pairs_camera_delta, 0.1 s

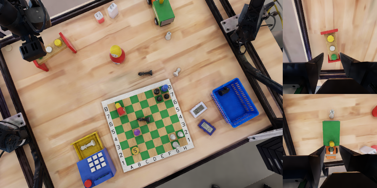R 73 -359 635, 6 28 96, -95 32 -3, 36. L -335 -176 590, 0 12 99, 40 91 -11, 43. Camera 704, 0 -11 -99

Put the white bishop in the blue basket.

R: position x=+9 y=+28 z=-21 rotation rx=-2.0 ry=+0.6 rz=-0.8 grip=+1 | L: position x=+0 y=+0 z=+0 rotation rx=+0.1 ry=+0.1 rz=+0.0 grip=+1
